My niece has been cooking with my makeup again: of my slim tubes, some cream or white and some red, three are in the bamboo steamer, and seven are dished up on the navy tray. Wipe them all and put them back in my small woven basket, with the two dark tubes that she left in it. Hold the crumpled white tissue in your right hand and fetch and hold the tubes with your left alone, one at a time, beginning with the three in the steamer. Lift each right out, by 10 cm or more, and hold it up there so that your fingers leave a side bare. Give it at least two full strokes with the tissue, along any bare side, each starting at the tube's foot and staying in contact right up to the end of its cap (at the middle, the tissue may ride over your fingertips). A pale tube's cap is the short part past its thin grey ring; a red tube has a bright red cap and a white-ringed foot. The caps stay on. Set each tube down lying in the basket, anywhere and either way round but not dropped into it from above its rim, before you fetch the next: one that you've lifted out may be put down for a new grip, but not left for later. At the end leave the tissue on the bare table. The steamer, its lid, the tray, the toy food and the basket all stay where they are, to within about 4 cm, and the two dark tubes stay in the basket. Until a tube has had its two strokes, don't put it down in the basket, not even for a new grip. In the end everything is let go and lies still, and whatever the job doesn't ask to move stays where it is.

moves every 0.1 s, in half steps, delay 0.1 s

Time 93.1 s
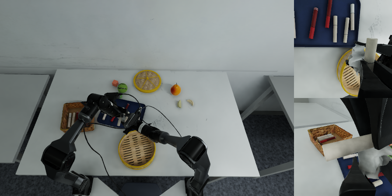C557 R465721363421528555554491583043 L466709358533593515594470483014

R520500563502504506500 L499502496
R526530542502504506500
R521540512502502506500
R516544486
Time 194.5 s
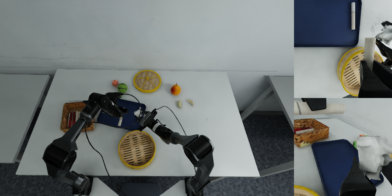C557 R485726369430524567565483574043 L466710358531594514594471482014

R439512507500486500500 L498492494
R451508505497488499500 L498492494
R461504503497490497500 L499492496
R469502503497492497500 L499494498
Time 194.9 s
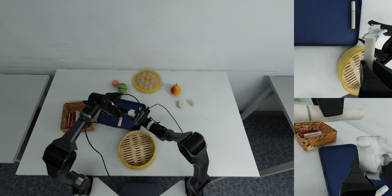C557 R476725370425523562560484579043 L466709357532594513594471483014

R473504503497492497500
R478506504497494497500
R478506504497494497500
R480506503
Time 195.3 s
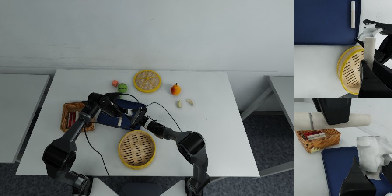C557 R473724370423523559557484581043 L466709357532594513594470483014

R477506502499496498500
R484506502
R490508501
R494510502
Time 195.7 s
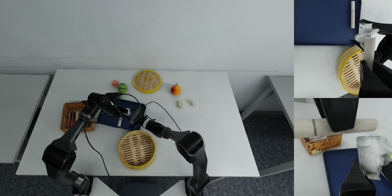C557 R471724370422523558556483581043 L466709357532594513594470483014

R494510502
R494510502
R494510502
R496508501
R498506501
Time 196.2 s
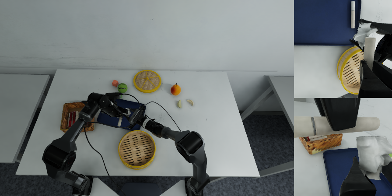C557 R470725370422524558555483582043 L466709357532594513594470483014

hold
hold
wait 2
R494474502
R488446502499498498500
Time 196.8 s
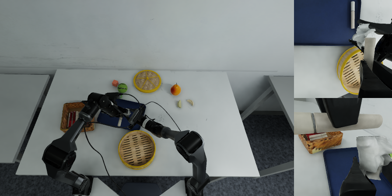C557 R470725370422524558555484582043 L466709357532594513594470483014

R490452501
R496466501
R500482487
R498486477
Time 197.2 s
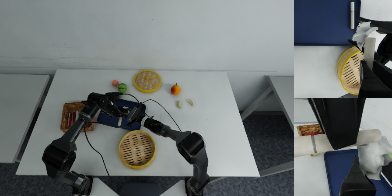C557 R468721371422527556554483583043 L466709357532594513594470483014

R495488457
R494488441
R492484431506502504500
R493482428506502504500
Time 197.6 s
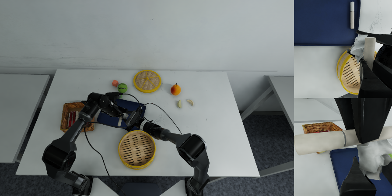C557 R467723362422528556553484583043 L466709357532594513594470483014

R493484428506502504500
R494484430504502505500
R494484430505502507500
R496482429506502506500
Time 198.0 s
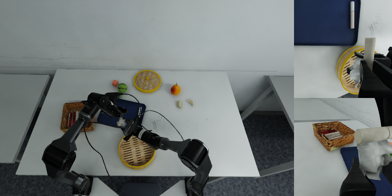C557 R465724349422529555553484583043 L466709357532594513594470483014

R503504450506502506500
R513526472506502506500
R520532501506502506500
R523538524
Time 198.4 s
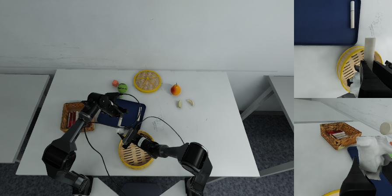C557 R465726342421525556553483583043 L466709357532594513594470483014

R523522551
R520504574
R515492567
R512490570
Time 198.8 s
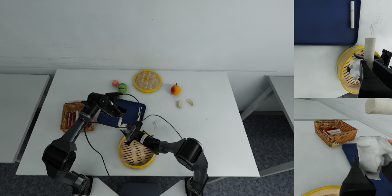C557 R468729352421524557554483582043 L466709357532594513594470483014

R514496574
R514498569
R512486568
R508474569
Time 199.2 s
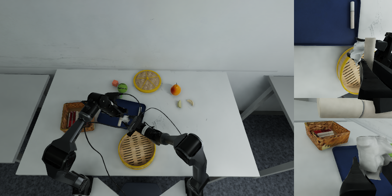C557 R469728363421524557554483582043 L466709357532594513594470483014

R506476553
R501464532
R493450515
R494460508
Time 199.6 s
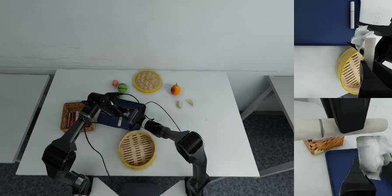C557 R468723370421525556554484583043 L466709357532594513594470483014

R499470504
R501482491
R501486478
R497488456
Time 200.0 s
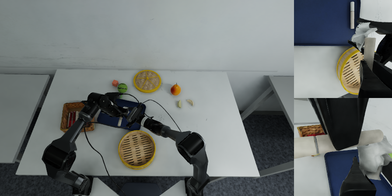C557 R468721370422526556554484583043 L466709357532594513594470483014

R496488442
R493486432
R493482428506502504500
R493484428506502504500
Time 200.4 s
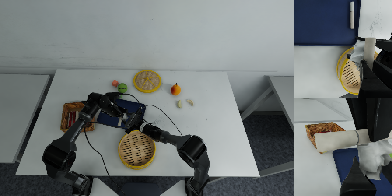C557 R466723358422528555553484583043 L466709357532594513594470483014

R493484428506502504500
R494484430504502505500
R496482429506502504500
R507504449506502506500
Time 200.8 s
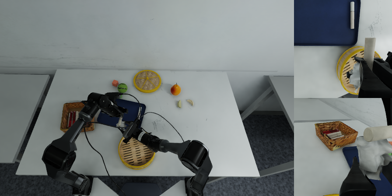C557 R464724346422529555553484583043 L466709357532594513594470483014

R521526469506502506500
R550520484506508506500 L484506503
R571516492503514503500 L469510507499498503490
R585506500503518501500 L448516514499494504490
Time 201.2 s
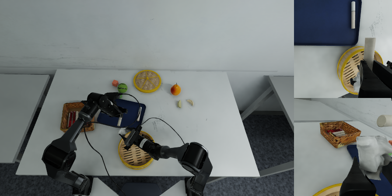C557 R470728340422526557555483582043 L464710358532594513594471484014

R592492508503520503500 L434520517500492506490
R590484521504522505500 L425522521500492506490
R591482534503522503500 L421520522501494508490
R588478543503522503500 L421520524501494508490
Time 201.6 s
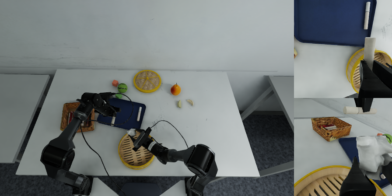C557 R483728342428526565563483576043 L452714361528595512596473490014

R583476549503520503500 L421522524501494508490
R579480548503520501500 L421526522499492509490
R578482546501518502500 L419528523500492511490
R578484546500518500500 L419528523500492511490
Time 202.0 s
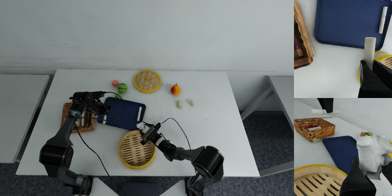C557 R496724351436524573572483568043 L439717364523596513597477495014

R578486546500518500500 L419528523499494509490
R576486545500518500500 L419528523499494509490
R577486545498518501500 L421528522499494509490
R576484545498518501500 L421528524500492511490
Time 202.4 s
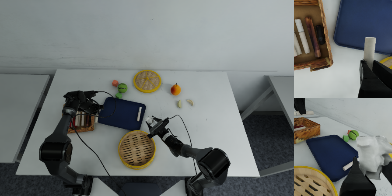C557 R508722360444524579578484560043 L425722368518597513598482501014

R576482545500516500500 L420526524500492511490
R574480548503516501500 L418524527500492511490
R572476549503518501500 L417520530501494510490
R572476549503518501500 L417520530501494510490
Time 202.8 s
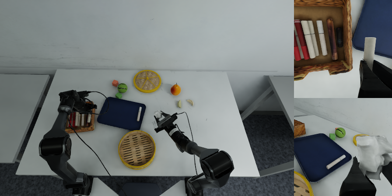C557 R520720368452525584584485552043 L412728371513599512599487507014

R573476550501518502500 L419520529501494510490
R550482533501512502500 L421526528501492510490
R526488514502506499500 L423532528501492510490
R511494502 L432544524501494508490
